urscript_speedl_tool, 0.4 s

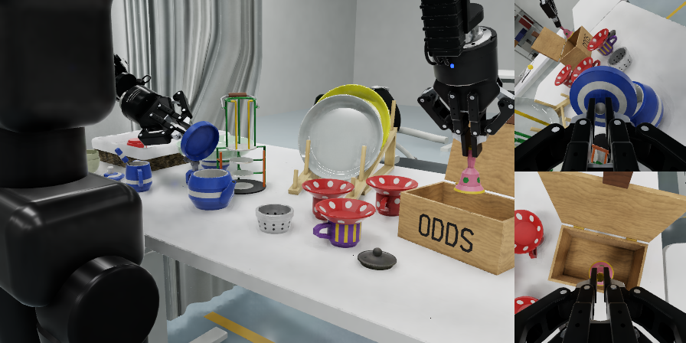R 299 147 686, 29 91 31, 74 -1 -67, 10. L -129 173 941, 75 29 -59, -60 66 -45, 13. Camera 304, 0 26 97, 100 0 0

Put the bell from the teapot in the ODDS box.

speedl(in_tool([-0.051, -0.006, 0.104, 0.01, 0.00, -0.01]), a=5) # right
rq_move(255) # right
speedl(in_tool([0.000, 0.000, 0.000, 0.00, 0.00, 0.00]), a=5) # left
rq_move(236) # left
